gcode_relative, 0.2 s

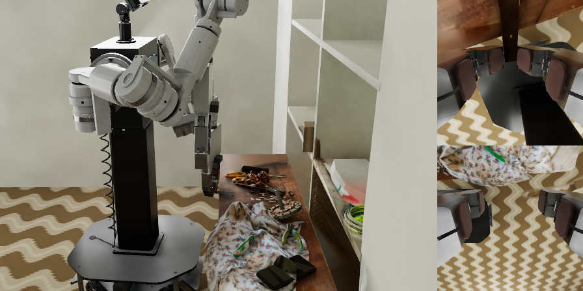R 331 -428 355, -2 -1 -100, 1 -100 1, 101. L 295 62 5, 0 0 -100, -23 -97 0, 22. Camera 514 -1776 889, -10 93 -34, 99 10 0

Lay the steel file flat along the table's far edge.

T2 G91 G1 X-0.6 Y1.3 Z21.2 A0.0 B0.0 C0.0 S21.6
